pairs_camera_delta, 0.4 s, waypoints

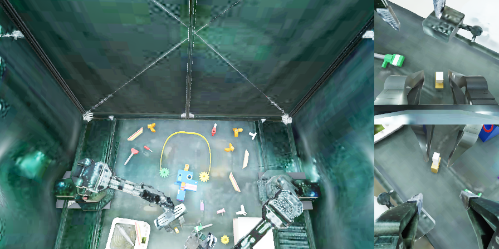R 19 515 1005, -51 -4 86, 64 -69 35, 47. L -45 486 1068, 30 83 48, -86 45 -23, 35. Camera 1231, 2 -44 -90

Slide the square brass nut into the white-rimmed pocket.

R: position x=+0 y=+0 z=+0 rotation rx=+0.0 ry=+0.1 rz=+0.0 grip=+1 | L: position x=-10 y=+6 z=+16 rotation rx=+0.6 ry=-1.0 rz=+0.7 grip=-1
